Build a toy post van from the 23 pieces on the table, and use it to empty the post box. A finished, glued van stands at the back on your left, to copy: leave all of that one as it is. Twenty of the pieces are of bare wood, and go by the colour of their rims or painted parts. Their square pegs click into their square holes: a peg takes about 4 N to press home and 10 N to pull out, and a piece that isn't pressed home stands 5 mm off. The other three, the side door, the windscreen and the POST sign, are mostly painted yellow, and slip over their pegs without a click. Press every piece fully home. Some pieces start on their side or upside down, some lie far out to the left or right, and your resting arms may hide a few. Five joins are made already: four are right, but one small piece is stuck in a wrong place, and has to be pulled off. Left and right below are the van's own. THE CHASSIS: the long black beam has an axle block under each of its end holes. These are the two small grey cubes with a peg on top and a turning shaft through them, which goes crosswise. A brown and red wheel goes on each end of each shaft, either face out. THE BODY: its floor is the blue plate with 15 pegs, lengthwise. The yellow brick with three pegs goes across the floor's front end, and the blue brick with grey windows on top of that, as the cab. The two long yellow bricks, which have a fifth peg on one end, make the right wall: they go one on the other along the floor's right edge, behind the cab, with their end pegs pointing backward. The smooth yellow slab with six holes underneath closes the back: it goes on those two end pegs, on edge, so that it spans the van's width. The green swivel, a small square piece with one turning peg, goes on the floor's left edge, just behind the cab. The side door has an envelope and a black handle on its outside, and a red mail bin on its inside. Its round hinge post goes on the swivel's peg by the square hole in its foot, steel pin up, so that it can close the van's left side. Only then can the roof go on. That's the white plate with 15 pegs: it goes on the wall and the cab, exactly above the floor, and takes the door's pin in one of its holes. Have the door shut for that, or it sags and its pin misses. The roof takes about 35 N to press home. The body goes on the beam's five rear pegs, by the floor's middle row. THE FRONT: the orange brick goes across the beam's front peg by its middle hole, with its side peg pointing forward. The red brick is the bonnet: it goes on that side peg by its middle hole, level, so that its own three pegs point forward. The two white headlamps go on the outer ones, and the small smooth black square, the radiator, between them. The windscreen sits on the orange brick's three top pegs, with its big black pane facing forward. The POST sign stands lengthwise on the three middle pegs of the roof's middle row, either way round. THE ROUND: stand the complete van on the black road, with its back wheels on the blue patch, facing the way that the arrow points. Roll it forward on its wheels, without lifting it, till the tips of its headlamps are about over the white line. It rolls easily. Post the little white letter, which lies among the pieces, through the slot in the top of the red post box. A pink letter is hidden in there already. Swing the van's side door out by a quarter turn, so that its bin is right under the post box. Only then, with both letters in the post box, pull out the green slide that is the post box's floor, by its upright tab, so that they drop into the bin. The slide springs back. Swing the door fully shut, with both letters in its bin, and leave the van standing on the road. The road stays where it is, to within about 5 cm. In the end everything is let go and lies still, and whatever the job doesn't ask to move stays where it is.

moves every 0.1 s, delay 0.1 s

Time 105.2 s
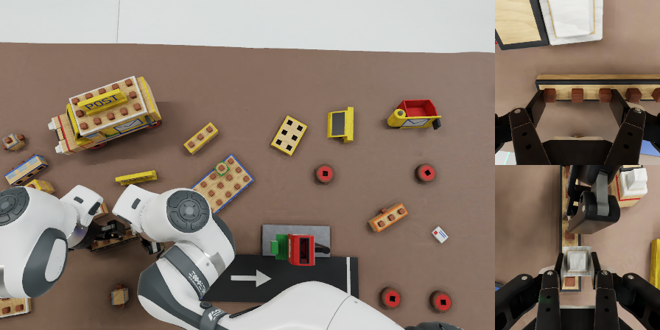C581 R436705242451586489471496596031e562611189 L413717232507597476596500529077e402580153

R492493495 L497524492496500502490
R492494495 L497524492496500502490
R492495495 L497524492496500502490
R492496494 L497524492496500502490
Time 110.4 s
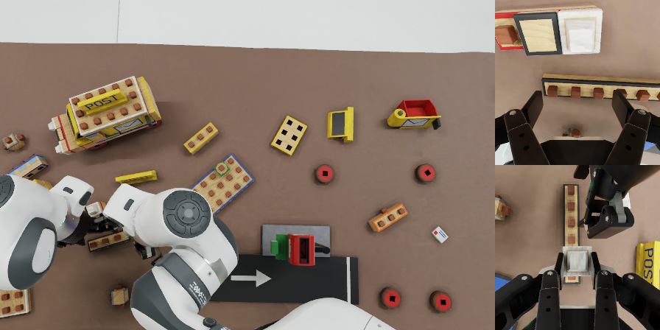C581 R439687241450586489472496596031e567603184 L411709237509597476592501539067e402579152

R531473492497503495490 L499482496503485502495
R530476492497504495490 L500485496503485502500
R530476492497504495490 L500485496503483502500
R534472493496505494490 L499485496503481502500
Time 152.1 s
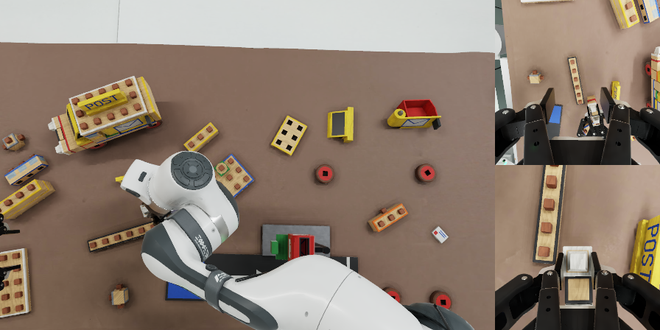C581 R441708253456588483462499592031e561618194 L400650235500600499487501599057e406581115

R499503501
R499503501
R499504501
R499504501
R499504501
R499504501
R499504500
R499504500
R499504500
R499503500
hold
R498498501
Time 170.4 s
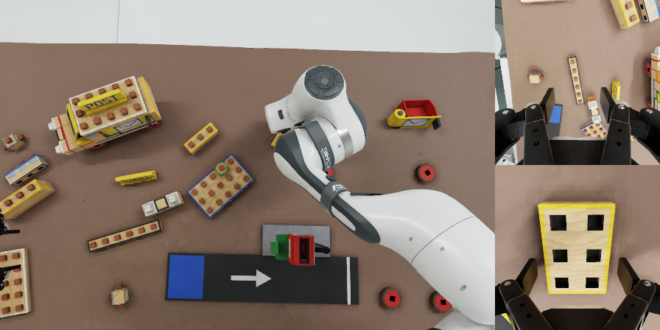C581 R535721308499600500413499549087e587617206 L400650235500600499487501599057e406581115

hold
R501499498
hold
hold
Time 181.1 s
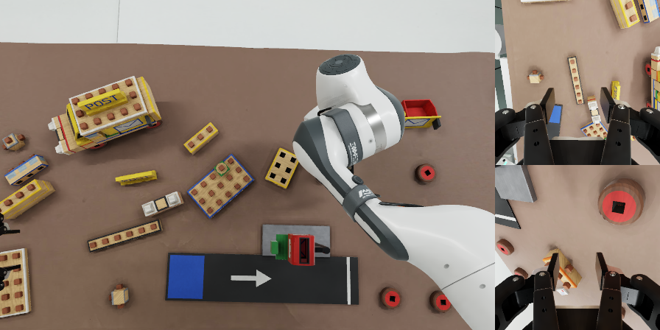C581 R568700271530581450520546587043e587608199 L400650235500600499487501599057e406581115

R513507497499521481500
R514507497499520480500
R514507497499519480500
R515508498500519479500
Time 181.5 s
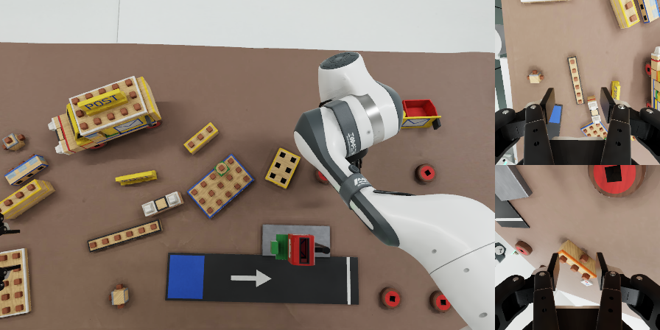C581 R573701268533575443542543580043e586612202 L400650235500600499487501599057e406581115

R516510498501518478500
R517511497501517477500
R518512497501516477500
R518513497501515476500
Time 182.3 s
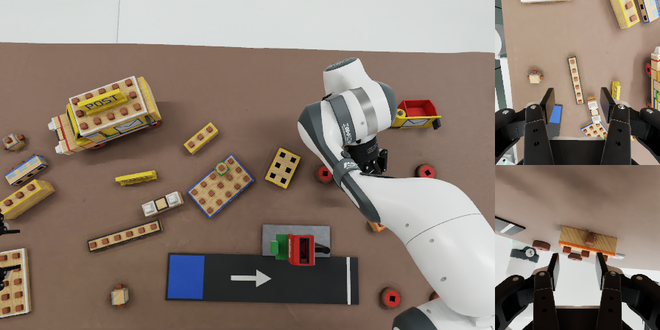C581 R586707263539557428581516557043e584623209 L400650235500600499487501599057e406581115

R517515493502507481500
R512510495502505485500
R509508494502502489500
R507506494502501492500
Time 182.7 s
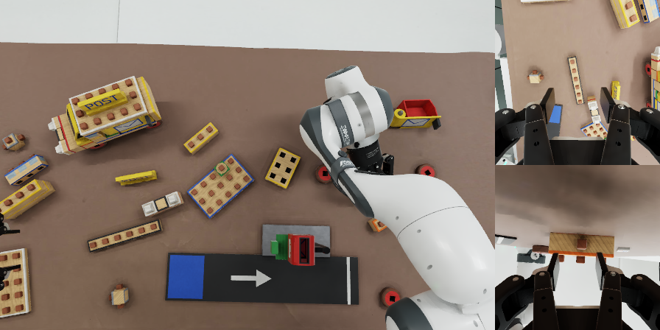C581 R591711261541552425586505550043e584626210 L400650235500600499487501599057e406581115

R507506493502500494500
R507506492502499495500
R508507492502499496500
R508507492503499496500
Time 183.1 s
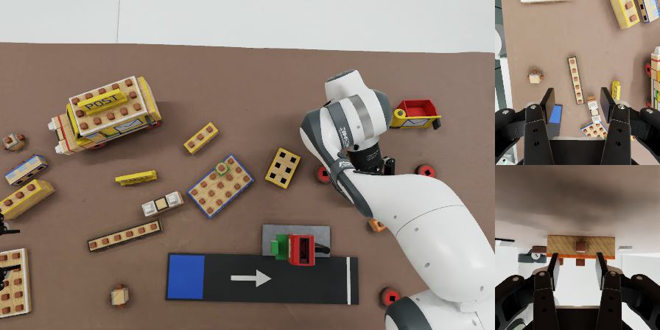C581 R592712259541550424587504550043e584627210 L400650235500600499487501599057e406581115

R507505493503499497500
R506503495504499497500
R505501496504499497500
R504500498504499497500
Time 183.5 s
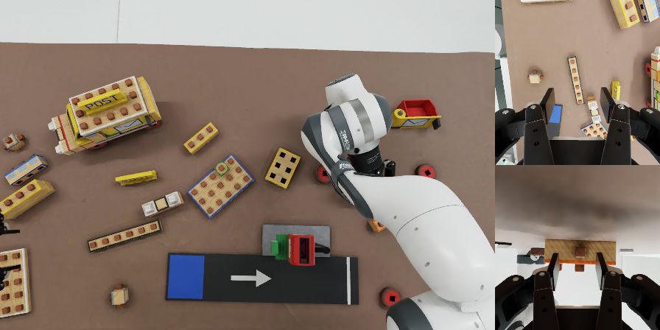C581 R593713257542549424587504550043e584626210 L400650235500600499487501599057e406581115

R503500498504499497500
R503501499504499497500
R503501499503499497500
R503500498502499497500
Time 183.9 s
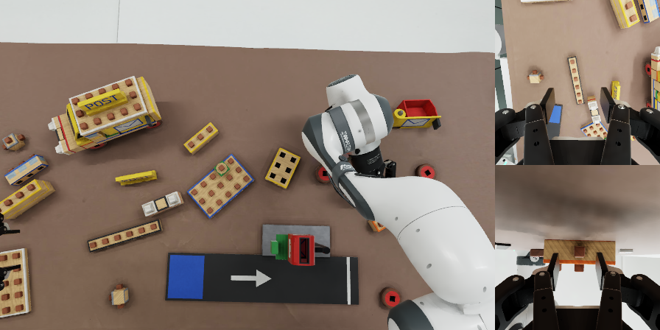C581 R593714257542550425587502550043e583624209 L400650235500600499487501599057e406581115

R502500498
hold
hold
hold
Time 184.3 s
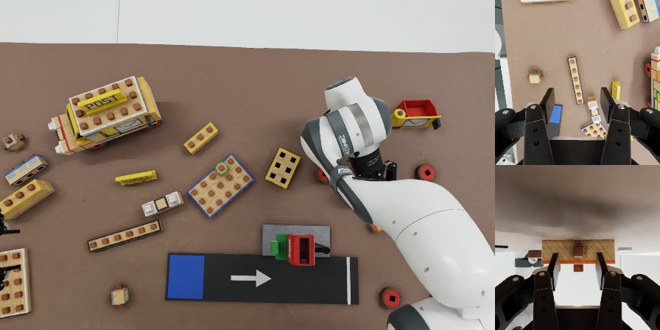C581 R594713257544550426586500551043e583623208 L400650235500600499487501599057e406581115

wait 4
R501502498
R502504496
R504505494
R504505493
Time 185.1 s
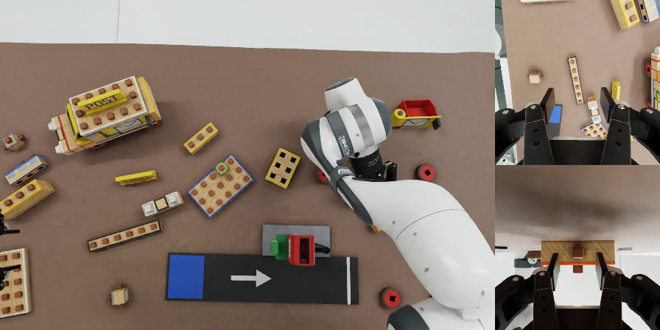C581 R594714256544550426586500551043e583623208 L400650235500600499487501599057e406581115

R505504492
R505503491
R504502492
R503500494
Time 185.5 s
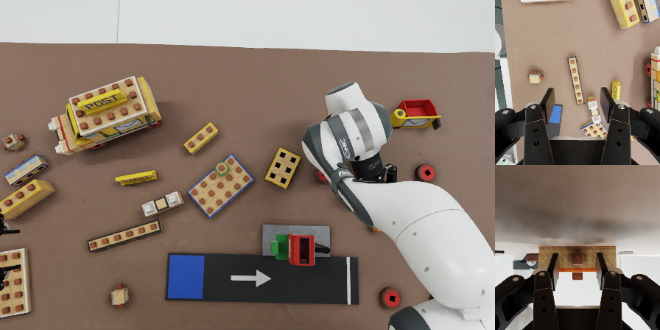C581 R595716254544550425586500551043e583622208 L400650235500600499487501599057e406581115

R502499496
R501499498
R501499498
hold
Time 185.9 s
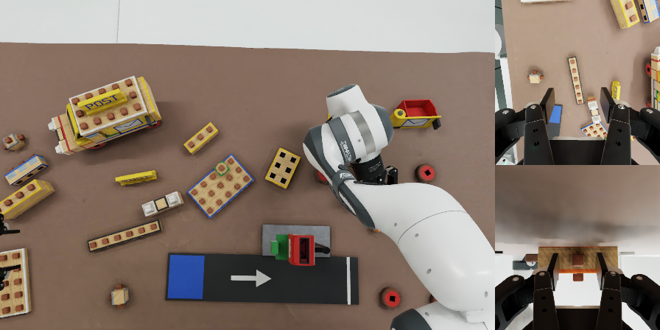C581 R596716254544550425586500551043e583621207 L400650235500600499487501599057e406581115

hold
R501500500500500501460
R500500500500500501460
R500501500500500500460
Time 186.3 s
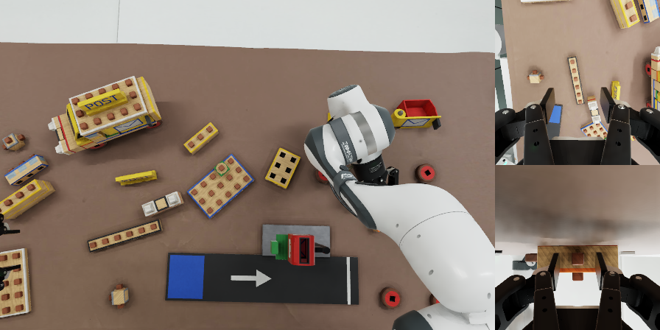C581 R596716253544550426586500551034e583620207 L400650235500600499487501599057e406581115

R499501500500500500473
R499501500500500500486
R499501500500500500486
R499501500500500500486
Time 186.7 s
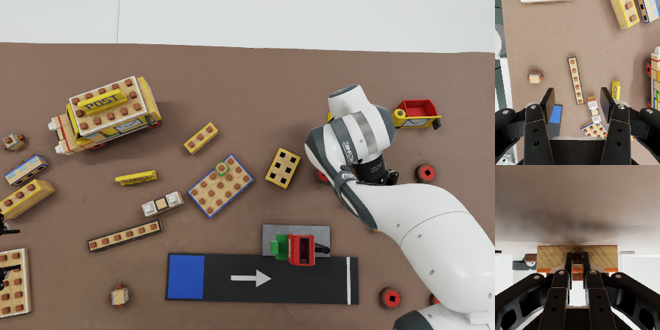C581 R596716253544550426586500551013e583620207 L400650235500600499487501599057e406581115

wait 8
R499490500
R499480500
R500473499504499507490
R502467498508498513490
R504467496511497519490
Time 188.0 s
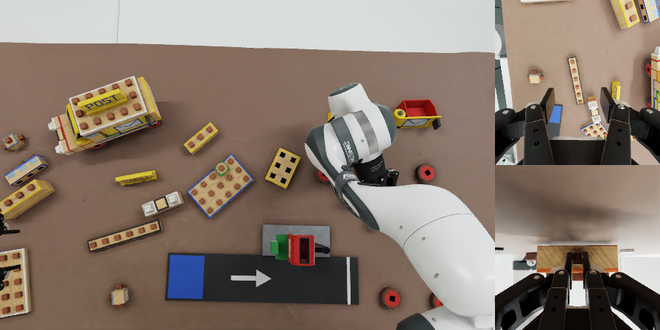C581 R595713255543554428586500551013e585615204 L400650235500600499487501599057e406581115

R505469492513496523490
R504473487513496524490
R503478483513496525490
R502483482514495525490
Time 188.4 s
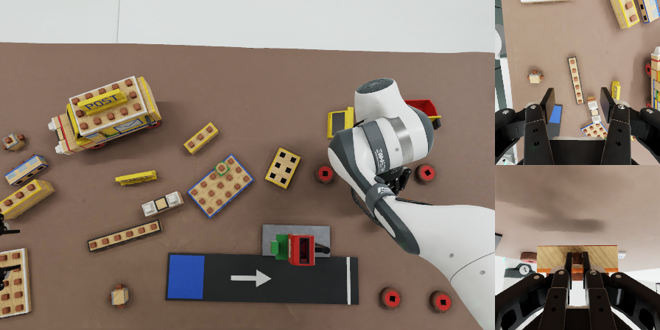C581 R597705255533572439582509556013e591601193 L400650235500600499487501599057e406581115

R502486482514494525490
R502488481515494525490
R503489481515493525490
R503490482516493524490
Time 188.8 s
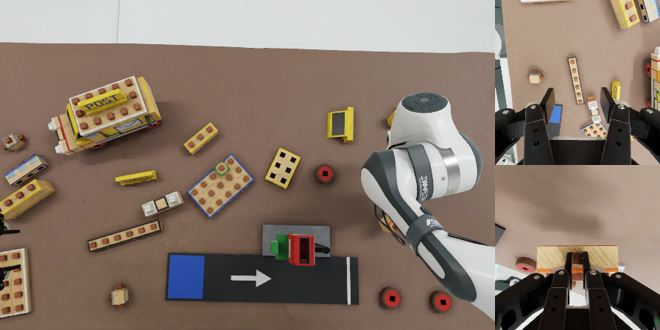C581 R598702253521585452577516562013e597590181 L400650235500600499487501599057e406581115

R504491482516493524490
R504492483517493523490
R504493483518492523490
R505494484519492522490
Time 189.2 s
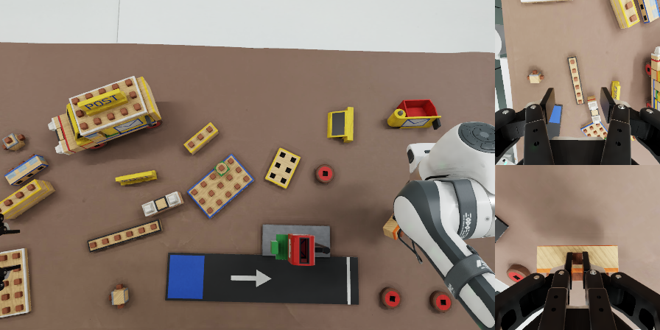C581 R599701250504595468568521570013e602582165 L400650235500600499487501599057e406581115

R505494484519492521490
R506493485520492521490
R506493486520492521490
R507492486521492520490
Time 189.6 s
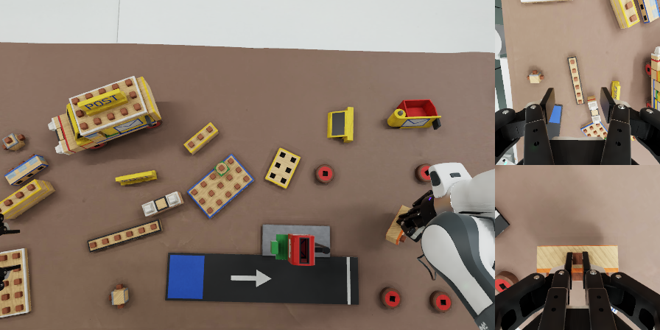C581 R601702246485598488557519580013e606578150 L400650235500600499487501599057e406581115

R507492486522492519490
R507494487523492518490
R506496488523492518490
R503502491522493517490
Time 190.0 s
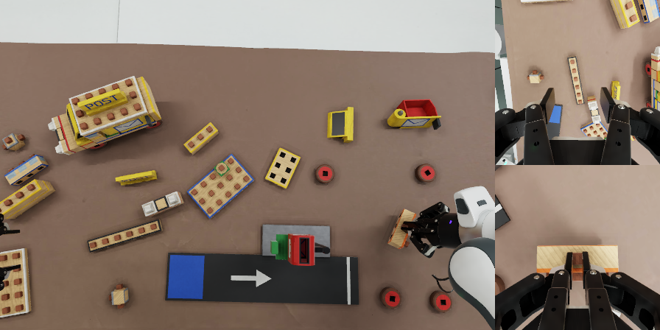C581 R603703242471595504549512586013e608577140 L400650235500600499487501599057e406581115

R500506495522493516490
R497509500516495512490
R496508503510497507490
R495505506506498504490
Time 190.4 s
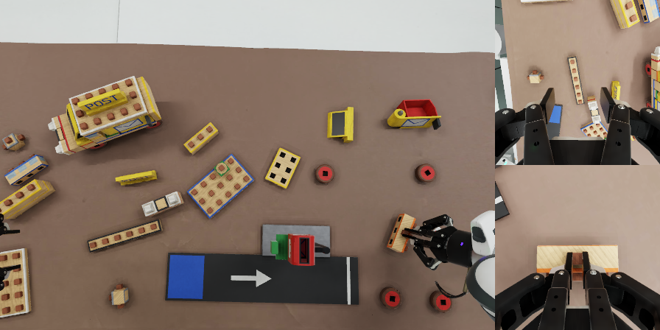C581 R605707238457588518543502590013e612577135 L400650235500600499487501599057e406581115

R496502509504499503490
R498503509503499503490
R500505510503499503490
R501506510503499502490
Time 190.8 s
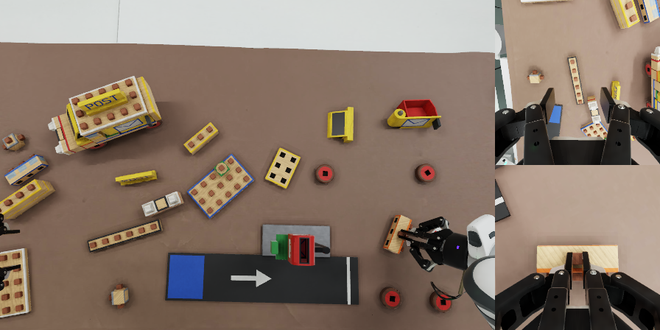C581 R603708238456588520543501590013e612577136 L400650235500600499487501599057e406581115

R502507510
R502507510
R501505510
R501502510
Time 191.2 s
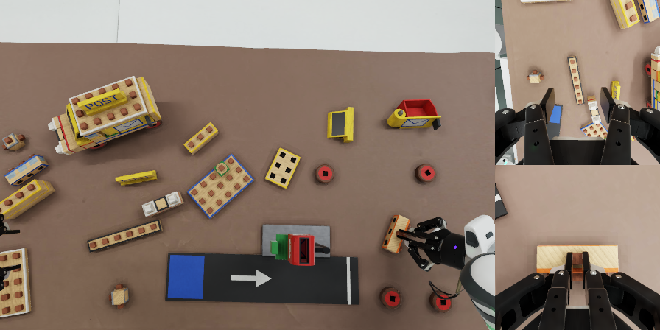C581 R603711238456588520542501591013e612577138 L400650235500600499487501599057e406581115

R502501510
R502501510
R502501510
R502501510
R502501509
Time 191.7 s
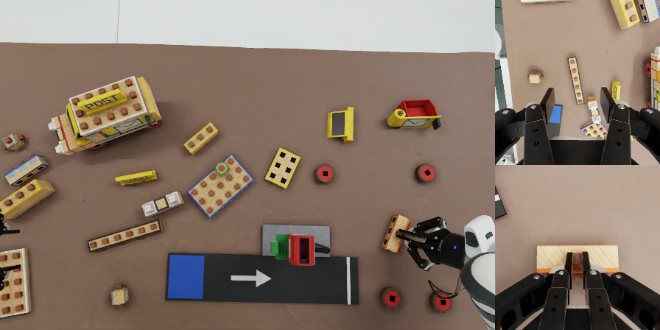C581 R603711238455587521543500591013e613577138 L400650235500600499487501599057e406581115

R502501508
R501501506
R501500503
hold
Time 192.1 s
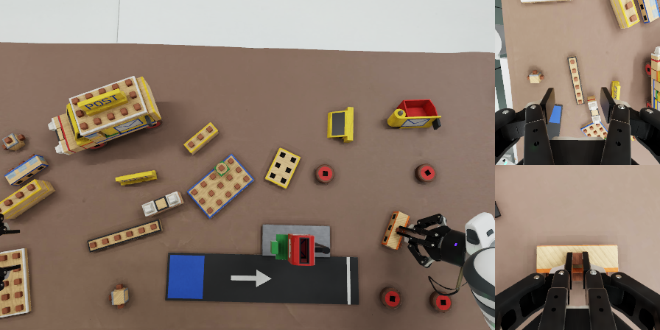C581 R604711240455587522542499591013e613577140 L400650235500600499487501599057e406581115

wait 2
R500500498
R500501499
R500501500
R500501500500500500514
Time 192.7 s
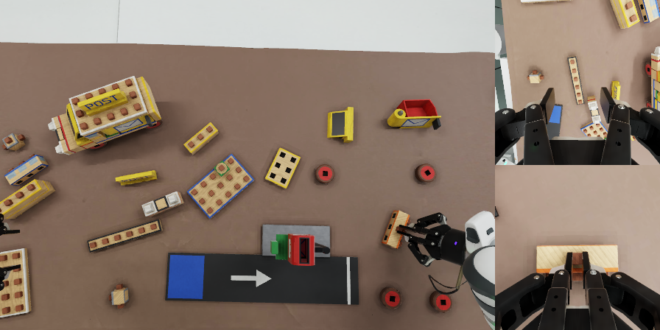C581 R604711241455587522542499591013e613577141 L400650235500600499487501599057e406581115

R500501500500500500506
R500501499500500500506
hold
hold
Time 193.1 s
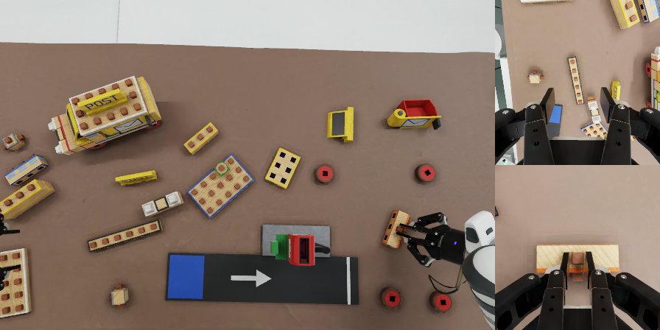C581 R604711241455587521542499591020e613577141 L400650235500600499487501599057e406581115

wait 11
R503491498
R506483496
R498469502500500500540
R488455507500499500540
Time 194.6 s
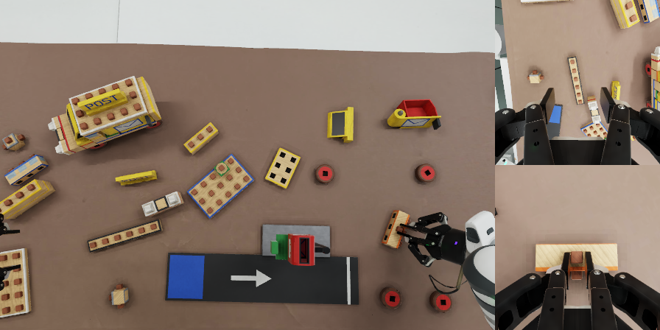C581 R605711241456587522542499591019e613577140 L400650235500600499487501599057e406581115

R469448516501498499540
R457446522501496497528
R455455521500495496516
R457464519499495495500
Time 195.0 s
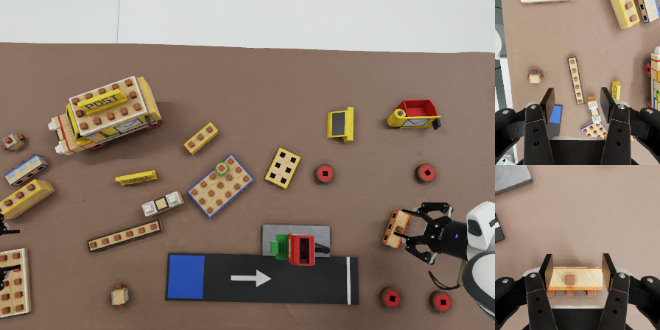C581 R596698247456587523539496592058e612577135 L400650235500600499487501599057e406581115

R461471518498495495500
R462476517498495494500
R461479517498495494500
R461482518498494493500
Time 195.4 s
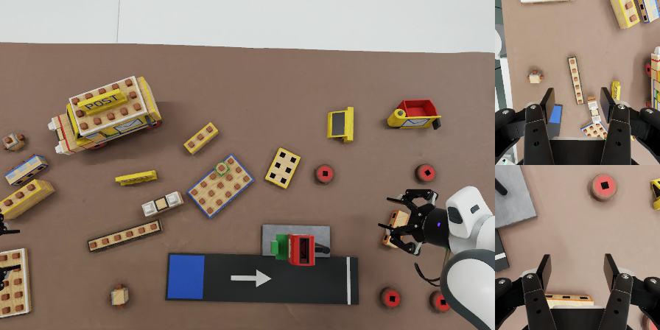C581 R583689253458588522534493594060e610577134 L400650235500600499487501599057e406581115

R459486517498494493500
R459488518497494492500
R458490517497494492500
R457491516497494492500
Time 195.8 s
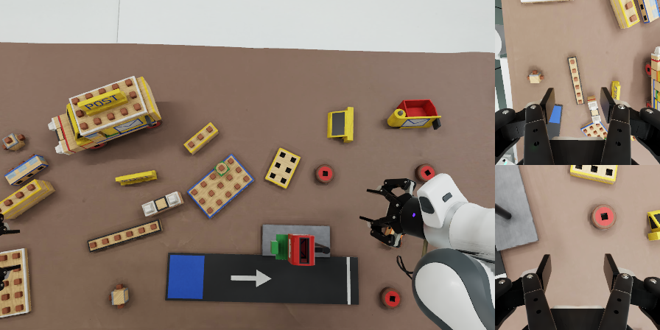C581 R568684257462590520526490596060e607577138 L400650235500600499487501599057e406581115

R457493515498494492500
R456493514498494491500
R456495513498493491500
R455496512498493491500
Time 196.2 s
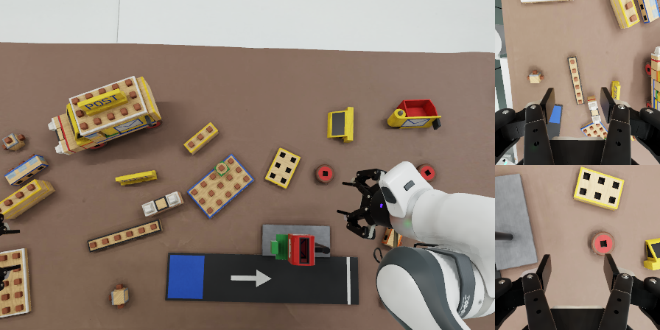C581 R556683260466592517519489598060e604577143 L400650235500600499487501599057e406581115

R455497512498493491500
R455498511498493491500
R455499511498493491500
R455499511498494491500
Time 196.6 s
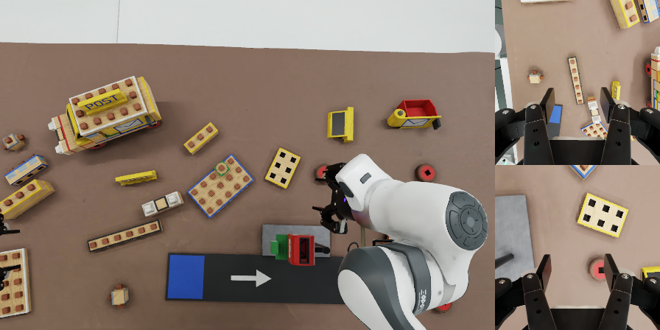C581 R541682262470594515509488599060e599578149 L400650235500600499487501599057e406581115

R455499511498494491500
R455499512498494491500
R455499512498493491500
R455499512498493491500
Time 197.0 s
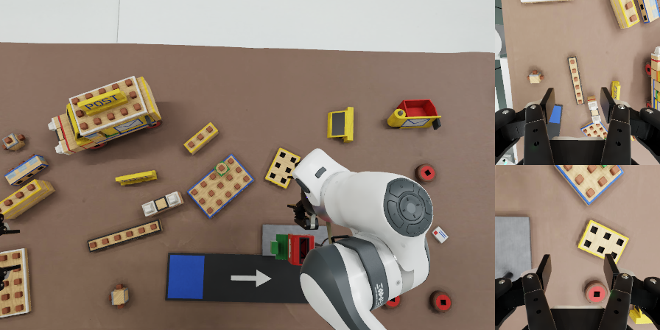C581 R525682264475596511498488599060e594580157 L400650235500600499487501599057e406581115

R455499512499494491500
R454499513499494491500
R454500512499494491500
R454500511499494491500
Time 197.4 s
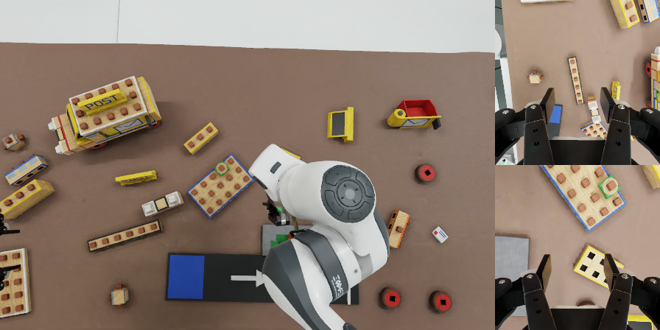C581 R510683264480598508488490599060e588584165 L400650235500600499487501599057e406581115

R455501511499495491500
R455502510499495491500
R455503509500495491500
R455504508500495491500
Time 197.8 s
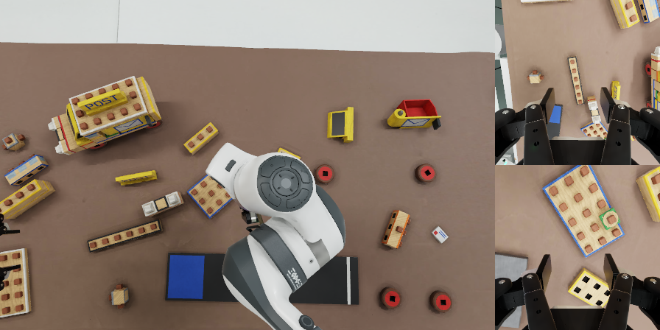C581 R497684264484599505480492598060e581588172 L400650235500600499487501599057e406581115

R455505507500496492500
R455506506500496492500
R456507505500496492500
R457508504501497492500
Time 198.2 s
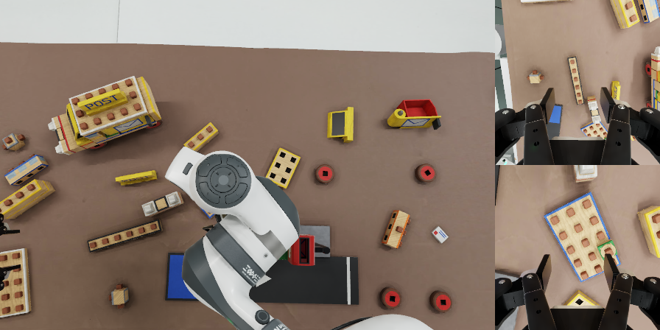C581 R482687263489599502472495596060e573595178 L400650235500600499487501599057e406581115

R457510503501497493500
R457510502501498493500
R459512501501498493500
R459513501502499493500
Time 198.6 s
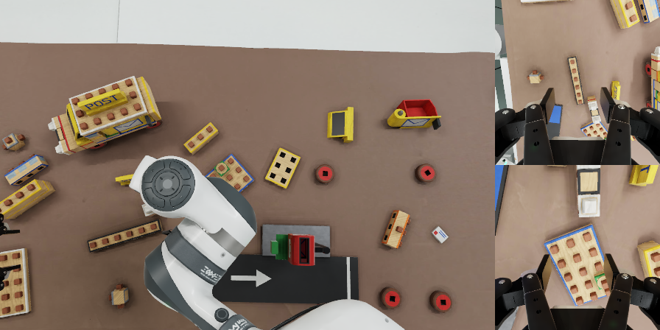C581 R467692259494600499464499593060e562605183 L400650235500600499487501599057e406581115

R460513501502499494500
R473508505502501495500
R477509507502502496500
R482508509503503496500
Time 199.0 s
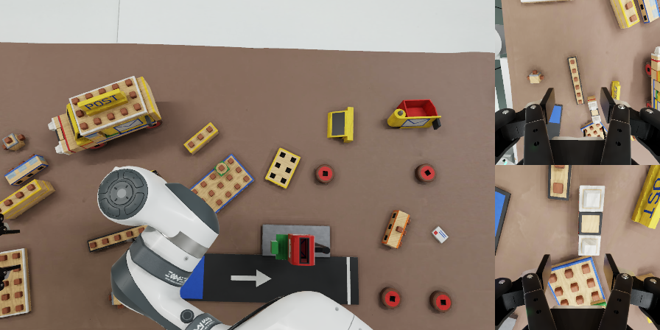C581 R456696255496600498460501592060e555615185 L400650235500600499487501599057e406581115

R484508509503503496500
R485507508503503496500
R489505508503503497500
R494505510504504497500
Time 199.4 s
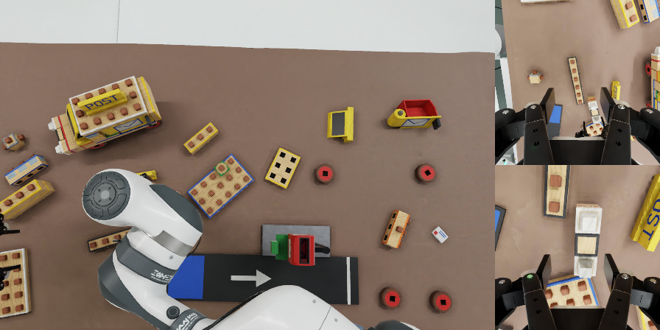C581 R450701254497600497458502591060e550623186 L400650235500600499487501599057e406581115

R499504511504504497500
R502503511504504497500
R503502510504504497500
R502502510504505497500
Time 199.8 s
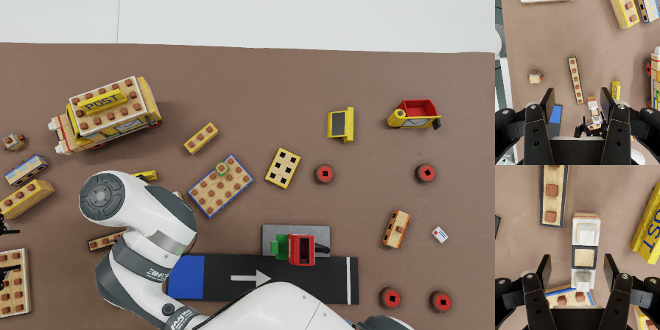C581 R448704254497600497458502591060e548626187 L400650235500600499487501599057e406581115

R501503510504505497500
R501502511504504498500
R502500511504504498500
R502497512504504498500
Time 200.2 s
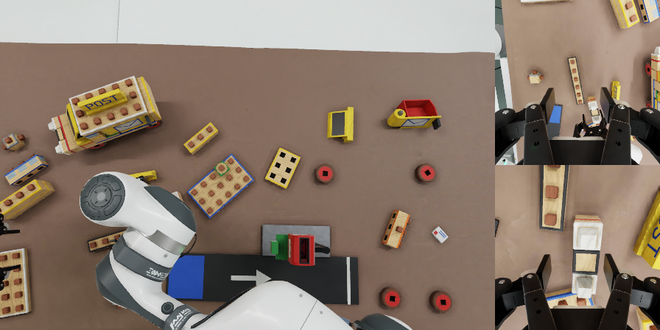C581 R448706253498600496458503591060e547627187 L400650235500600499487501599057e406581115

R502495512505504498500
R502494512505504498500
R503495512505504498500
R502496509503503498500
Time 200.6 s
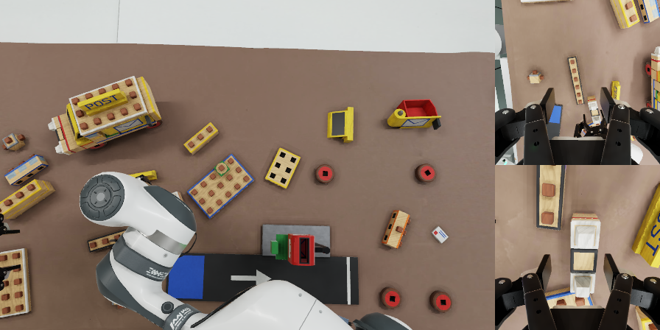C581 R448706255499600498459501591060e547628187 L400650235500600499487501599057e406581115

R501498505502502499500
R501500502
hold
hold
